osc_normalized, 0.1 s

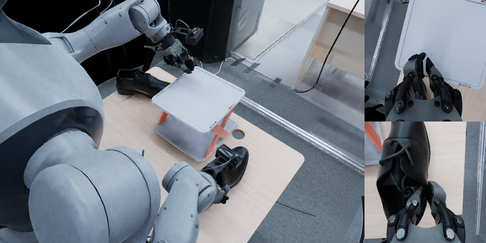R 306 -257 97, 56 -5 -83, -5 -100 2, 6. L 548 79 220, 20 -65 -73, -96 -29 0, 0. Camera -31 -405 836, 48 43 -77, 67 -74 0

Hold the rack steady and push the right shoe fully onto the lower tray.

[0.000, 0.000, 0.000, 0.000, 0.000, 0.000, 1.00, 0.000, 0.000, 0.000, 0.000, 0.000, 0.000, 1.00]
